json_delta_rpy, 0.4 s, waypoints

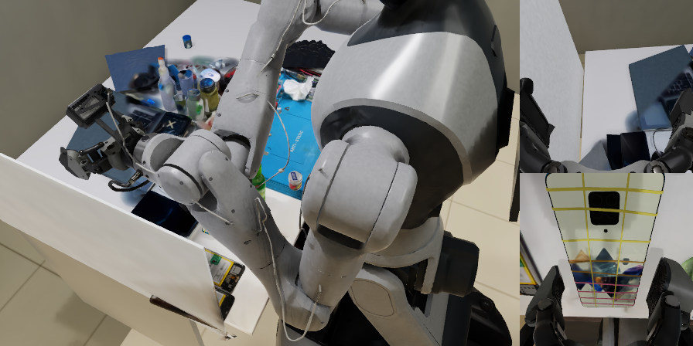R 254 136 17, 0 0 -100, 5 -100 0, 89. L 479 249 339, 97 -5 -23, -5 -100 0, 121. Camera -18 567 868, 27 -56 -78, -90 -44 0

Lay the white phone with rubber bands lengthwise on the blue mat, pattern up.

{"right": {"position": {"x": -1.0, "y": -0.2, "z": -4.2}, "rotation": {"roll": -0.1, "pitch": 0.4, "yaw": 0.4}, "grip": 0.55}, "left": {"position": {"x": 0.0, "y": 0.1, "z": -0.1}, "rotation": {"roll": 0.0, "pitch": 0.1, "yaw": 0.0}}}
